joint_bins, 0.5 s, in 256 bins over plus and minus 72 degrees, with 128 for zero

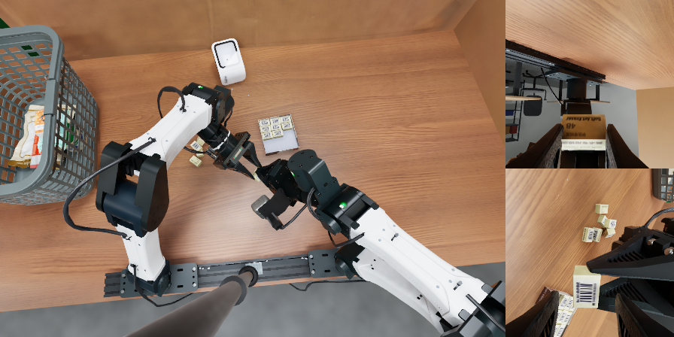R joints 37 54 32 -21 -12 -99, 220 -49 159, 49 59 -65, 41 50 76, 41. L joints -27 118 91 -80 53 -70, 238 -25 151, -53 -63 -57, 77 -64 -1, 31. Camera 20 -10 824, 32 -2 -95, -9 -100 -1

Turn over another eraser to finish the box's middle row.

129 132 127 133 129 129 105 128 128 128 128 128 128 59
